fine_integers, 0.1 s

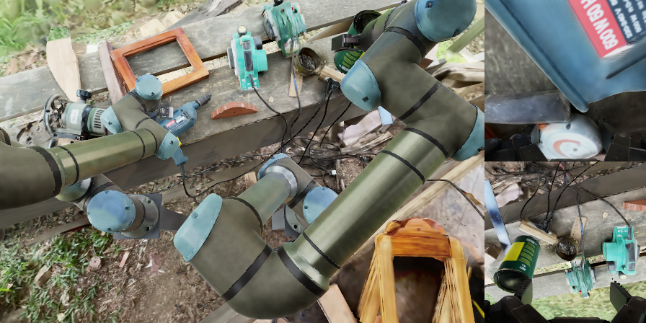R 379 -360 426, 49 1 -87, -2 100 0, 88. L 345 300 14, -1 34 -94, -100 -2 0, 70. Camera -73 -66 1007, 26 -1 -96, -2 -100 1
37871,-36038,42596,-246,26239,17,8760,34480,29982,1360,-20527,20117,3666,7013

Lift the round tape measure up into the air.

37872,-36039,42598,-246,26239,16,8760,34448,30006,1368,-20524,20116,3681,2985
